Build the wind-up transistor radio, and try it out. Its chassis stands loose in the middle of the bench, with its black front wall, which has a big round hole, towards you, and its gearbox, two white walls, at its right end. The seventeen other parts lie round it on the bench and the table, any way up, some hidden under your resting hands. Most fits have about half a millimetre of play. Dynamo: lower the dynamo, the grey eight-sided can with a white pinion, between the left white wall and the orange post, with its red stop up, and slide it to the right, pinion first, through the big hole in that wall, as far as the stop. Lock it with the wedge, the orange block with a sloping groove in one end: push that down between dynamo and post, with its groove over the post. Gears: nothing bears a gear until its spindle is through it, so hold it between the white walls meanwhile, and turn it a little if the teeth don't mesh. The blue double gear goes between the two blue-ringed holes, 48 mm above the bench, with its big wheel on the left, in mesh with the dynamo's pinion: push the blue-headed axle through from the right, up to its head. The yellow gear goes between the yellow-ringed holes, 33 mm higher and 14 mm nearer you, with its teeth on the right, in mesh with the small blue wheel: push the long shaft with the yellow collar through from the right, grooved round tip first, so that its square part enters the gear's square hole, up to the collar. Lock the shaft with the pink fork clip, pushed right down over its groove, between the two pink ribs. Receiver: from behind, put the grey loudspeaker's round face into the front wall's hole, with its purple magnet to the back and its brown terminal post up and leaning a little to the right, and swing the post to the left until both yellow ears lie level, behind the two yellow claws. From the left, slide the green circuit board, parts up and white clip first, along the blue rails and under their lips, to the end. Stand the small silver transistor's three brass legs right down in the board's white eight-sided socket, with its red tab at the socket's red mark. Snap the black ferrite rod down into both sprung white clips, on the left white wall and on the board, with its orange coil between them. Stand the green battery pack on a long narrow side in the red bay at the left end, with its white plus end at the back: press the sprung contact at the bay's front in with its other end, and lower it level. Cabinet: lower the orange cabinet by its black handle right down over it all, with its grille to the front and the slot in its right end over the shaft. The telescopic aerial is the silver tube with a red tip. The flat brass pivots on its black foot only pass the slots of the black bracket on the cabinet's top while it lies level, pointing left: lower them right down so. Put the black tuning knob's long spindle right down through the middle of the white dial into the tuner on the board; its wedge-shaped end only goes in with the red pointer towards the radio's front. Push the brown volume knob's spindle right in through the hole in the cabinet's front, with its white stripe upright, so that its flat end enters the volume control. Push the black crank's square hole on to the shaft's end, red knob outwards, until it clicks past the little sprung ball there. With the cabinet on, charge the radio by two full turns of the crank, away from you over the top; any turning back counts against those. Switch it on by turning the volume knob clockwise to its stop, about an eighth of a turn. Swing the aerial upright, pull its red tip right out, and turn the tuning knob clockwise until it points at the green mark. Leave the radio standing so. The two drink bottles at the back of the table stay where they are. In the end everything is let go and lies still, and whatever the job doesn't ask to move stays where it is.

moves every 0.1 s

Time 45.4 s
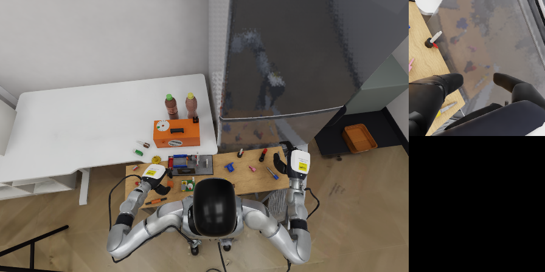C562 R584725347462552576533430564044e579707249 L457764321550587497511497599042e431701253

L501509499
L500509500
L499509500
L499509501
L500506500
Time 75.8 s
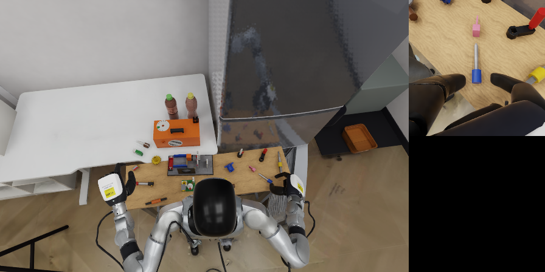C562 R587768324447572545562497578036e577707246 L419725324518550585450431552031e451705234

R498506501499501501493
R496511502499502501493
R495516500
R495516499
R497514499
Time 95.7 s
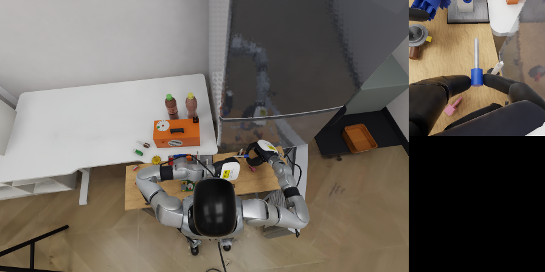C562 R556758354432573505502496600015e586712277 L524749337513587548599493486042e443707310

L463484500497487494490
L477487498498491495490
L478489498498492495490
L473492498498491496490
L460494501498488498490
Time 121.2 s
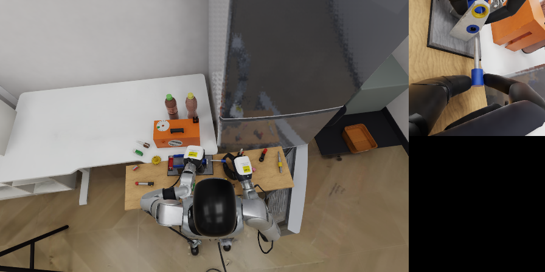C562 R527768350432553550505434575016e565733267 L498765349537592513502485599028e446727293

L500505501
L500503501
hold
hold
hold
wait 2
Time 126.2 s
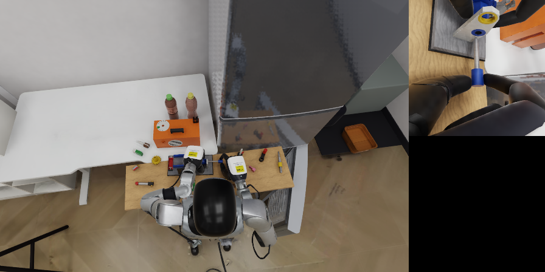C562 R523768350444565552496436577016e562734262 L498766349537592513502486599028e446727293

hold
hold
hold
R500500500
R499501500
R498501500
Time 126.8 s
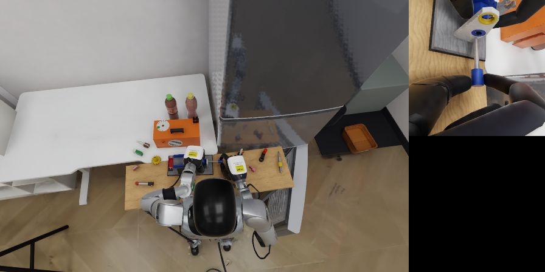C562 R523768350444566551495436577016e562733262 L498766349537592513502486599028e446727293

R497501500
R496501500
R495501499
R495501499500500499490
R494501499
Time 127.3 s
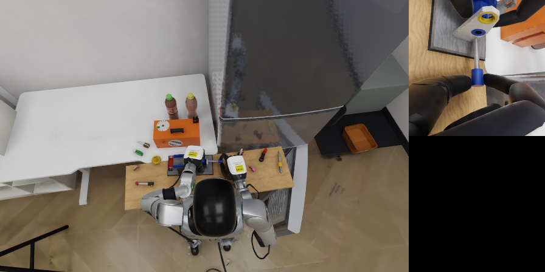C562 R523768350446566552495436577016e561734262 L498766349537592513502486599028e446727293

R495501499
R495500498
R495500498
R495500498
R495500498
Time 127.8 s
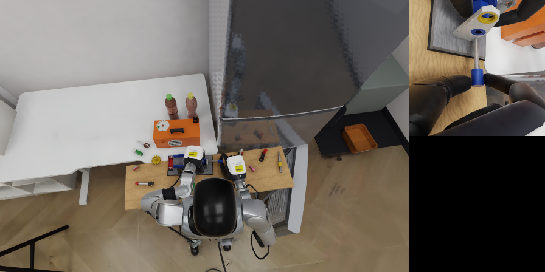C562 R523768350447566552495436577016e561734262 L498766349537592513502486599028e446727293

R496500499
R498500499
R500500500
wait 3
R501500500
R502500500
R503500499
R504499500
R503498499
R503497499
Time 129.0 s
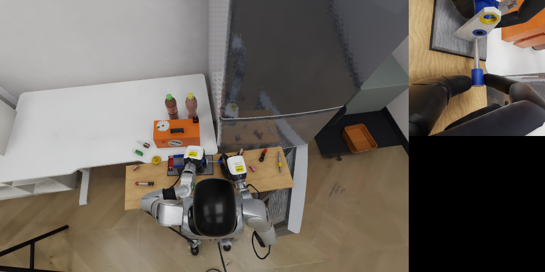C562 R523768349445566551494436577016e562733262 L498766349537592513502486599028e446727293

R503497499
R503498500
R503498501
R503498501
R503498501
R503499501
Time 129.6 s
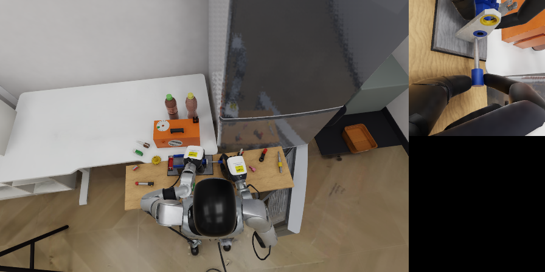C562 R523768349445566551494436577016e562733262 L498766349537592513502486599028e446727293

R503499502
R502500501
R502500501
R502500501
R502500501
R502500501
R502500501
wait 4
R499500500
R498500500
R497500500
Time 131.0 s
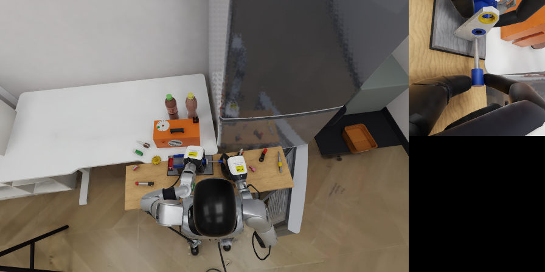C562 R524767349446566552495436577016e562733262 L498766349537592513502486599028e446727293

R496500500
R495500500
R494500499
R494501499
R494501499
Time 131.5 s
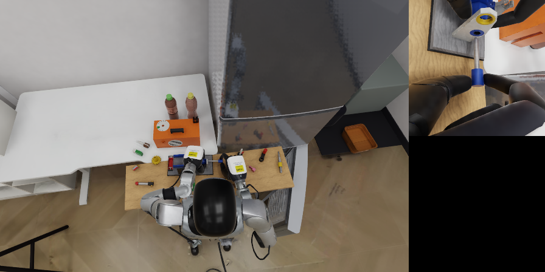C562 R523767350446566552496436577016e561733262 L498766349537592513502486599028e446727293

R494501499
R494501498
R495501498
R495501498
R495501498
R495501498
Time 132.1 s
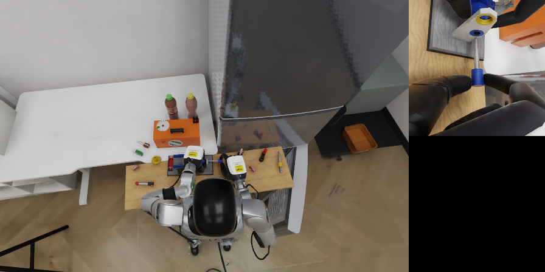C562 R523767350446566553496436576016e561734262 L498766349537592513502486599028e446727293

R495501498
R496501498
R497501498
R500500500500500500490
R500500500
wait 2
R501500499
R503500499
R504501498499499501490
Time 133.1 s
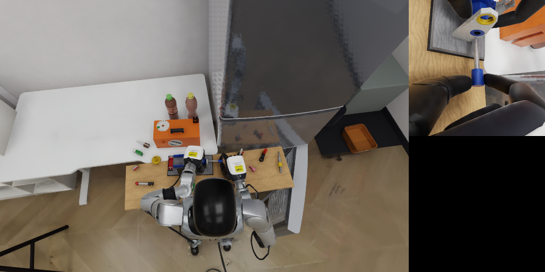C562 R523767350447566553495436576016e561734262 L498766349537592513502486599028e446727293

R505501498
R504502499
R504503501
R504505502
R503505502
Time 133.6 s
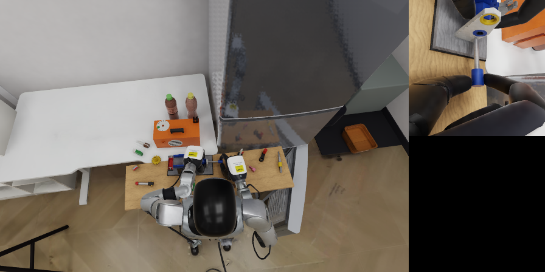C562 R523768349445566551494436577016e562733262 L498766349537592513502486599028e446727293

R503504502
R504502502
R504501502
R504501501
R503501502
R503500502
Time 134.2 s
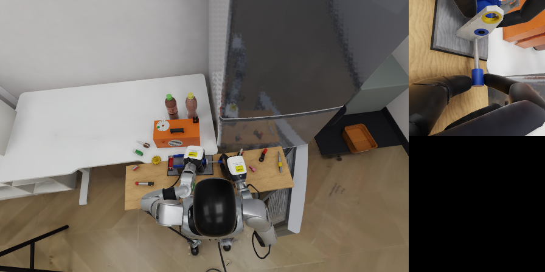C562 R523769349445566551494436577016e562733263 L498766349537592513502486599028e446727293

R503500501
R503500501
R502500501
R502500500
R502500500
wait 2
R500500500
R499500500
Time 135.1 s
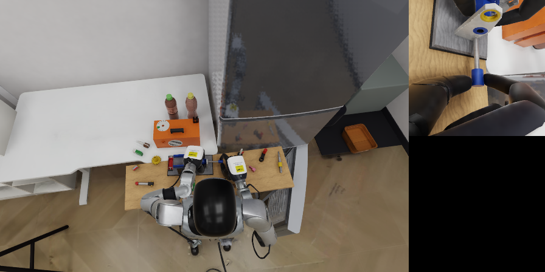C562 R524769350445566551495436577016e562734263 L498766349537592513502486599028e446727293

R498500500
R496499500
R495499500
R494499500
R493500499
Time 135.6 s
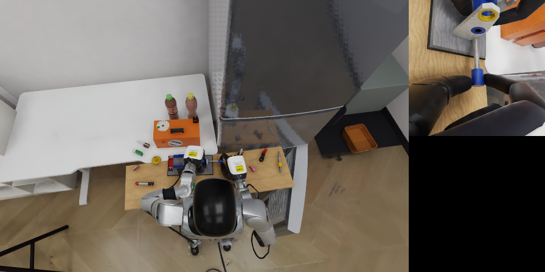C562 R523769350446566552496436577016e561734263 L498766349537592513502486599028e446727293

R493501499
R494500499
R495500499
R495500499
R495500499
R495500499
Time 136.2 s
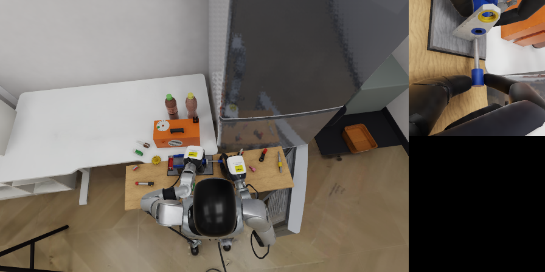C562 R523769350446566552496436577016e561734263 L498766349537592513502486599028e446727293

R495500499
R496500499
R497500499
R498500499
R500500500
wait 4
R500500499
R502500499
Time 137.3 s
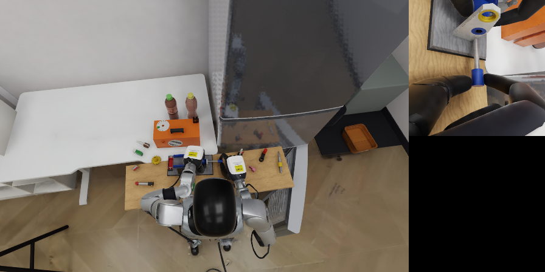C562 R523769350446566552496436577016e561734263 L498766349537592513502486599028e446727293

R503499498
R504500498
R504499497
R503498496
R503498497
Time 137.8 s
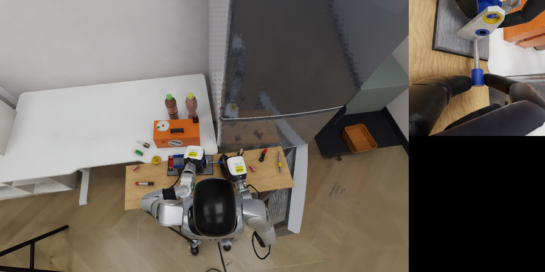C562 R523769349445566551494437577016e562733262 L498766349537592513502486599028e446727293

R503498500
R503498501
R503498501
R503498501
R503499501
R503499501
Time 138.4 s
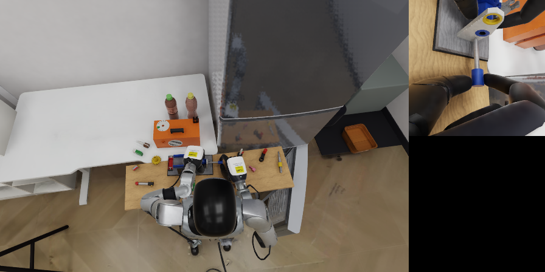C562 R523768349445566551495436577016e562733262 L498766349537592513502486599028e446727293

R503500501
R502500501
R502500501
R502500501
R502500500
R502501500
R502501500
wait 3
R500501500
R499501500
R498501500
R497501500
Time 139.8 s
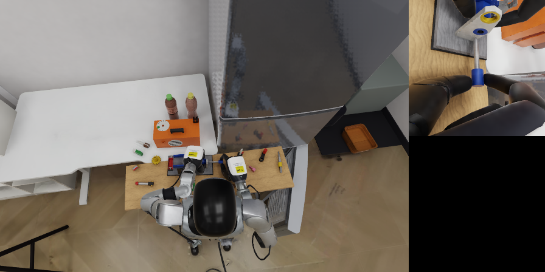C562 R524768349446566552496436577016e561733262 L498766349537592513502486599028e446727293

R496501500
R495501499
R494501499
R493501499
R494501499
